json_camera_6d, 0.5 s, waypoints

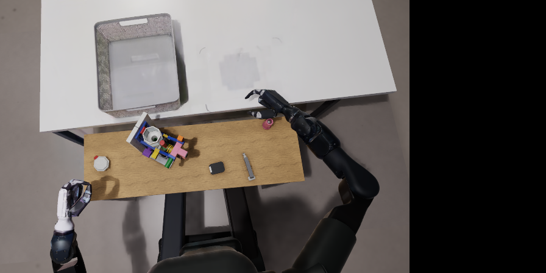R 152 -109 1027, -97 15 20, -15 -99 4, 44, tips -56 83 162, -59 144 173, -48 91 112, -66 101 104, -85 106 97. L -340 140 870, 83 -56 5, -54 -82 -16, 0, tips -4 104 160, -6 136 166, 13 109 112, 26 107 111, 47 108 113. Camera 1061, -1 -22 -97
{"right": {"position": [0.152, -0.109, 1.027], "rotation": [-0.204, -0.005, -0.979, -0.148, -0.988, 0.036], "gripper": 0.044, "thumb": [-0.056, 0.083, 0.162], "index": [-0.059, 0.144, 0.173], "middle": [-0.048, 0.091, 0.112], "ring": [-0.066, 0.101, 0.104], "little": [-0.085, 0.106, 0.097]}, "left": {"position": [-0.340, 0.140, 0.870], "rotation": [-0.131, -0.109, 0.985, -0.543, -0.824, -0.163], "gripper": 0.000, "thumb": [-0.004, 0.104, 0.160], "index": [-0.006, 0.136, 0.166], "middle": [0.013, 0.109, 0.112], "ring": [0.026, 0.107, 0.111], "little": [0.047, 0.108, 0.113]}}

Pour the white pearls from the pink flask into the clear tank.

{"right": {"position": [0.202, -0.088, 1.073], "rotation": [-0.302, -0.093, -0.949, -0.091, -0.988, 0.126], "gripper": 0.042, "thumb": [-0.056, 0.083, 0.162], "index": [-0.059, 0.144, 0.173], "middle": [-0.048, 0.091, 0.112], "ring": [-0.066, 0.101, 0.104], "little": [-0.085, 0.106, 0.097]}, "left": {"position": [-0.340, 0.140, 0.870], "rotation": [-0.135, -0.111, 0.985, -0.541, -0.824, -0.167], "gripper": 0.000, "thumb": [-0.004, 0.104, 0.160], "index": [-0.006, 0.135, 0.166], "middle": [0.013, 0.109, 0.112], "ring": [0.026, 0.107, 0.111], "little": [0.047, 0.108, 0.113]}}
